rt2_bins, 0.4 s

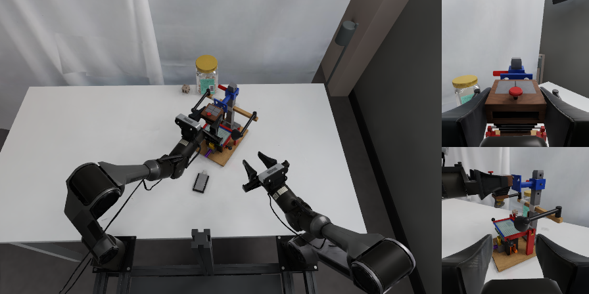R 248 -150 196, 85 51 -13, 52 -86 -1, 51. L 389 -18 244, 85 -53 3, -53 -85 1, 56. Camera -142 -38 951, 50 -1 -87, -1 -100 1

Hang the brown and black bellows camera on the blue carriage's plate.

0 127 128 129 128 127 129 123 129 127 128 128 128 128 217
